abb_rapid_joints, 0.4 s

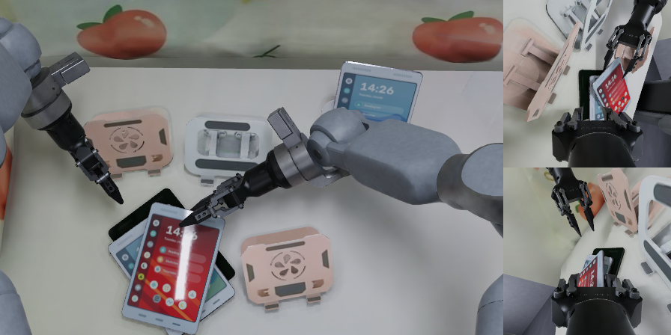R joints 3 76 -96 58 107 -20 -55, 387 127 54, -35 86 -37, 54 -14 -83, 52. L joints -25 -65 137 -49 -94 21 84, 423 247 75, -51 -44 -73, -59 -44 68, 39. Camera 94 18 1256, 30 0 -95, 0 -100 0
T_ROB_R: MoveAbsJ [3.5,75.7,-96.2,57.7,106.8,-19.8,-55.5], vmax, fine, tool0;
T_ROB_R: g_MoveTo 52.3;
T_ROB_L: MoveAbsJ [-24.8,-65.4,137.2,-48.9,-94.1,21.1,83.6], vmax, fine, tool0;
T_ROB_L: g_MoveTo 39.1;

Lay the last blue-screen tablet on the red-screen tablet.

T_ROB_R: MoveAbsJ [3.7,75.7,-93.1,53.6,103.4,-23.8,-59.1], vmax, fine, tool0;
T_ROB_R: g_MoveTo 54.1;
T_ROB_L: g_MoveTo 40.4;
